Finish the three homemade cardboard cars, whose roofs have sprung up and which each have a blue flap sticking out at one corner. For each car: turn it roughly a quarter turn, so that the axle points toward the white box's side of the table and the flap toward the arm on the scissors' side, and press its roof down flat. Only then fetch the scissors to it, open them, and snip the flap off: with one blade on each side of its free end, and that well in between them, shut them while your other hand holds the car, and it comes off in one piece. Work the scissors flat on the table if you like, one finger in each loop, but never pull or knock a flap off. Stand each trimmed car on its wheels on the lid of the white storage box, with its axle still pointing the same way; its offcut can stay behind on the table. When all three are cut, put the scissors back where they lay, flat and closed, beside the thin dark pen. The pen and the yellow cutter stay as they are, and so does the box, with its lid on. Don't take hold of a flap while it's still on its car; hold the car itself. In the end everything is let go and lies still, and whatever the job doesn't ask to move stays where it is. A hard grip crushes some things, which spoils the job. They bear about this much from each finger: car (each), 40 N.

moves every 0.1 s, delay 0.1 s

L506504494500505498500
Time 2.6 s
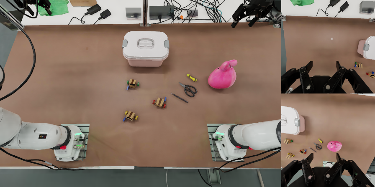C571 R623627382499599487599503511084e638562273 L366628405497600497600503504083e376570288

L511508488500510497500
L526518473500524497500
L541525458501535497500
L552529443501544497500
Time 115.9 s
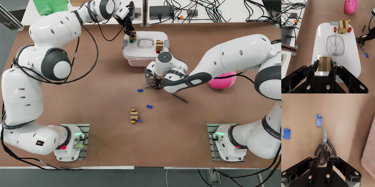C571 R528727347500600500487500599026e605584301 L483683428543590499499500400043e403608321

hold
L499499499500501501518
L499499499500501501518
L499499499500501501518
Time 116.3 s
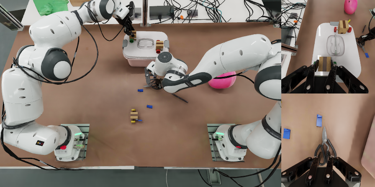C571 R528727347500600500487500599026e605584301 L483683428543590500499500400045e403608321

L499500499500500501514
L499496498
L499492498
L499484486
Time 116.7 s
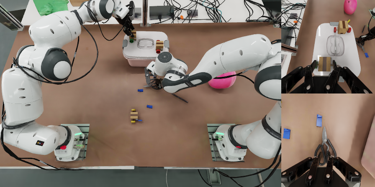C571 R528727347500600500487500599026e605584301 L483682428543590499499500400061e403607320

L499477474
L499479451
L496483431
L492490417
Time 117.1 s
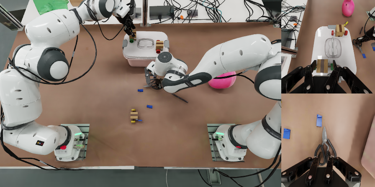C571 R528727347500600500487500599026e605584301 L485678423544590499497500400061e403602318

L487496408500497503500
L482500405500497503500
L479502404500497503500
L478502406501497503500
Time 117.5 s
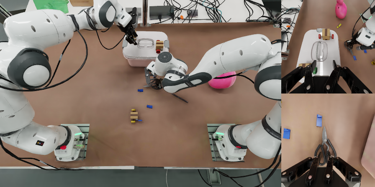C571 R528727347500600500487500599026e605584301 L489675402544590498497499400061e400586305

L477502408502497503500
L478502410502496503500
L478502411503496503500
L478501412503496503500
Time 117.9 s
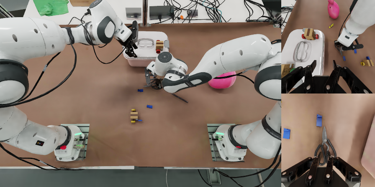C571 R528727347500600500487500599026e605584301 L490676378544590496497498400061e396574290

L477501414503496502500
L476502415503496502500
L475504417503495503500
L475515418504495503500
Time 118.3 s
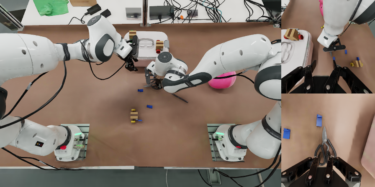C571 R528727347500600500487500599026e605584301 L491675353544590496497497400061e394567274

L475525419504495503500
L475540420504495503505
L474550422504495503505
L474556425504495503505
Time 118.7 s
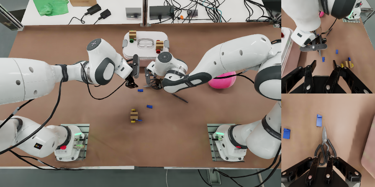C571 R528727347500600500487500599026e605584301 L492683329544590496498496400064e392564261

L474557428504496502500
L474557430505497502500
L475559432505497503500
L477557440505497504500
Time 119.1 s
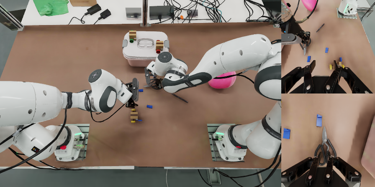C571 R528727347500600500487500599026e605584301 L491698304546589497500496400066e395564257

L479553451504498505500
L480540472504498505500
L483528490503498505500
L486519502503498504500
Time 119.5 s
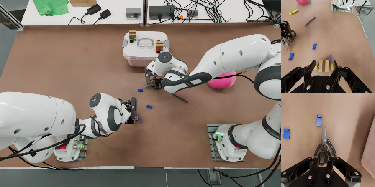C571 R528727347500600500487500599026e605584301 L489711285545589497500497400066e402566260

L485512508504498504500
L483508510504498504500
L482506511504498504500
L481506511504498504500
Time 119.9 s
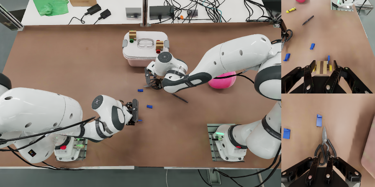C571 R528727347500600500487500599026e605584301 L491713284545589497500496400066e405568264

L480505511504498504500
L480506511504498504500
L482506508503498503500
L485505505502499503500
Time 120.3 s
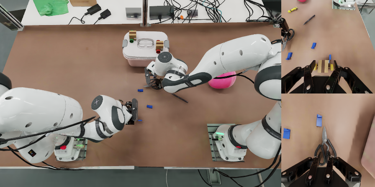C571 R528727347500600500487500599026e605584301 L489714285544590499502498400066e405568264

L490503502
L494501500
L498500500
hold
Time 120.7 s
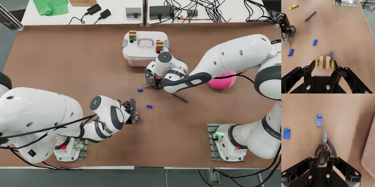C571 R528727347500600500487500599026e605584301 L486715286542591501502500400066e405568264

L501498500
L501498500
hold
hold
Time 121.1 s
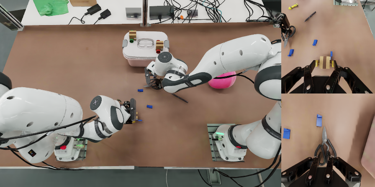C571 R528727347500600500487500599026e605584301 L486715286542591501502500400066e405568264

hold
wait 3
R500495499 L502502500
R500491499 L504505501501501499500
R500484487500501500490 L505512501
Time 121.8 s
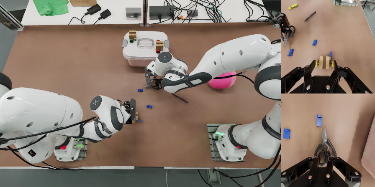C571 R528727347500600500487500599026e605584300 L486715286542591501502500400066e406568264

R500478475 L508518502500502499500
R502479453499503500490 L511519502
R505483435499504499490 L511519502
R508488424499504499490 L510517501
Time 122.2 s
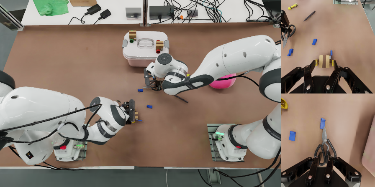C571 R526724341500600501488499599026e606581297 L485717286542591501501501400066e408569264

R509491420499505500490 L510513501
R510493422499505500490 L510510501
R510493424499505500490 L510508501
R510493426499505500490 L509508501
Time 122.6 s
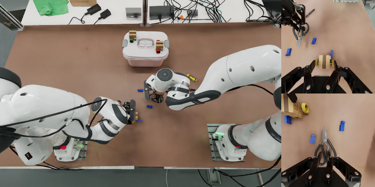C571 R527723318501600500491500600026e606575288 L485719286542591501501501400066e410570266

R509494427500505501490 L509508500
R508502428500505501490 L509509500
R508510429500505501490 L509509500
R508516441500504500490 L509509500
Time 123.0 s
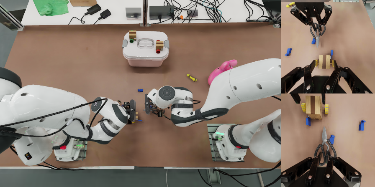C571 R528724296500600500496500600026e606572280 L485719286542591501501501400066e410570266

R507518454500503500490 L509509500
R505514475 L509508500499500499460
R502510490 L508507501499501500460
R501507500 L506505501500501500460
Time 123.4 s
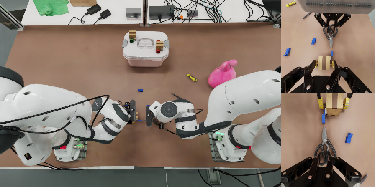C571 R530728280501600500499500600026e603572276 L486720286542591501501500400058e411571266

R500506503 L503502501500501500460
R499505502 L500501501500501500460
R499505500 L498500501500500501460
R499505499 L497500501500500501460
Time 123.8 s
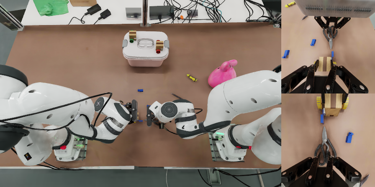C571 R530729281500600500500500600026e603573276 L488721286543590500501500400043e413572267

R498505499 L497500501
R498505500 L497500501
R498505500 L497500501
R498504500 L497500501
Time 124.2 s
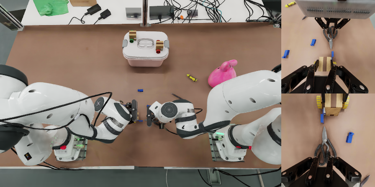C571 R530729281500600500500500600026e602573276 L488721286543590500501500400043e413572268

R498504500 L497500500
R498503500 L497500500
R498503500 L497500500
R498503500500500500514 L497500500
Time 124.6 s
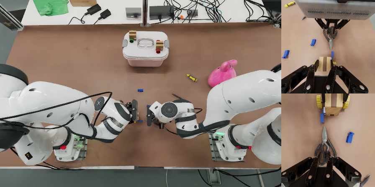C571 R530730281500600500499500600026e602573277 L488721287542591500501500400043e413572268

R498503500500500500512 L497500500
R498502500500500500512 L497500499
R497501500500500500505 L497500499
L498500499
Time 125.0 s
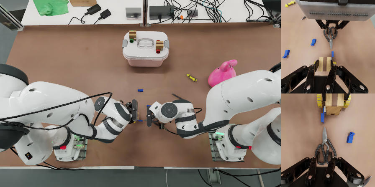C571 R530730281500600500499500600038e602574277 L488721287542591500501500400043e413572268

L498500499
L498500499
L498500499
L498500499
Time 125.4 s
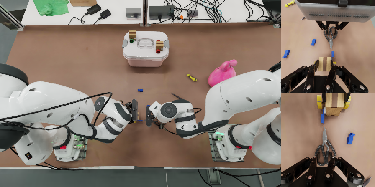C571 R529731281500600500499500600038e601574277 L488721287542591500501500400043e413572268

L498500499
L498500499
L498500499
L498500499
L498500499
L498500499
R501501500500500500508 L498500499
R501502500500500500508 L498500499
R501504500500500500516 L498500499
R501506500500500500509 L498500499
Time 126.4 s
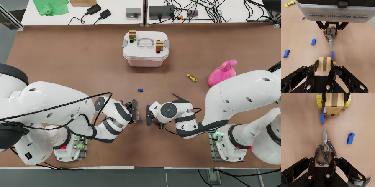C571 R530731281500600500499500600046e601574277 L488721287542591500501500400043e413572268

R501505500500500500508 L498500499
R500505499 L498500499
R499504499 L498500499
R499504499
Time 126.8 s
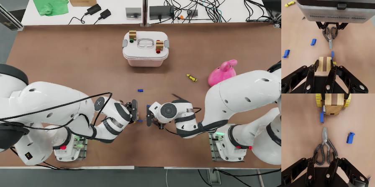C571 R530731281500600501499499600054e601574277 L488721287542591500501500400043e413572268

R499503499
R499503498
R499503498
R499502498
R499502499
hold
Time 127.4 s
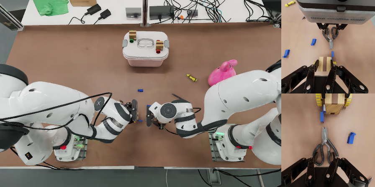C571 R530732281500600500499500600054e600575278 L487721287542591500501500400043e413572268

hold
R500501500500500500507
R500501500500500500507
R500502500500500500513
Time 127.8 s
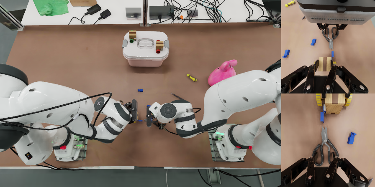C571 R530732281500600500499500600058e600575278 L487721287542591500501500400043e412572268

R500502500500500500507
R500503500500500500513
R499503500500500500507
R499503500500500500514
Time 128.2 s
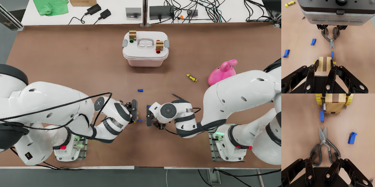C571 R530733281500600500499500600072e599575278 L487721287542591500501500400043e412572268

R499503500500500500508
R500502501500501500507
hold
hold
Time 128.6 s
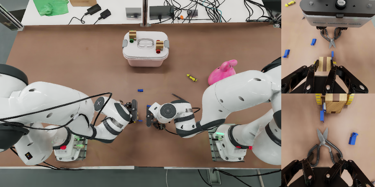C571 R530734281500600500500500600083e599576278 L487721287542591500501500400043e412572268

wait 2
R501496501 L500499499
R501492501 L501499498
R501492501 L504496497
R501492501 L507494496
R501492501 L510493495
R501492500 L513491496
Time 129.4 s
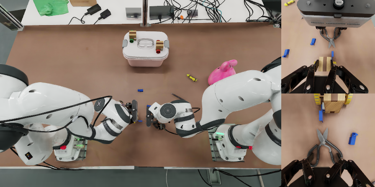C571 R529734281500600500500500600083e599576278 L487721286541591500501500400043e412571268

R502493500 L516492500
R503493500 L519492503
R504494501 L522493506501500497490
R504496500 L525494507501500497490
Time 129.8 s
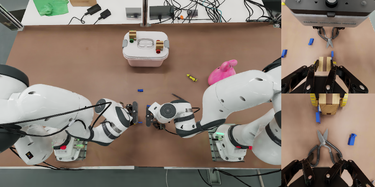C571 R529733281500600500500500600083e599575278 L487721283540592500500500400043e412571268

R504498499 L527495508500500497490
R504500499 L529496508500500497490
R504501499 L528497507500499497490
R503501499 L526498507500499497490
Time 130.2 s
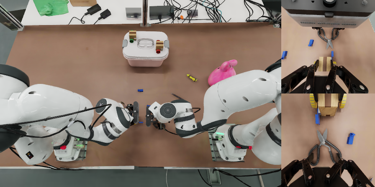C571 R529732281500600500501500600083e600575278 L489720284540592500499500400043e412571268

L525498508500499497490
L525498508
L525498508
L525498508
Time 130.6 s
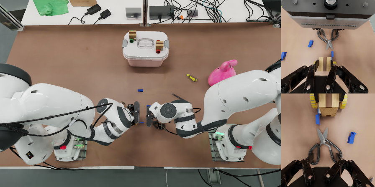C571 R530732281501600500500500600083e600575278 L490721283540592499499499400043e413572269

L524498508
L524498508
L523498508
L522498508
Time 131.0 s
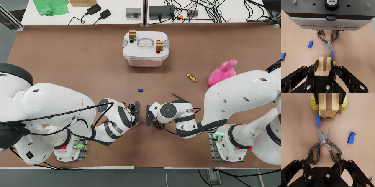C571 R530732281501600500500500600083e600575278 L491721284540591499500499400043e414572269

L521499508
L521500508
L519500507
L517499506
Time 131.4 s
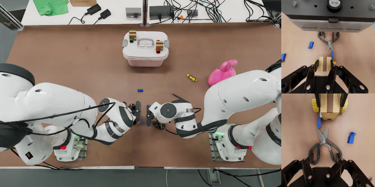C571 R530732281501600500500500600083e600575278 L492721284541591500500500400043e415573269

L515499505
L515499505
L513499504
L509499503
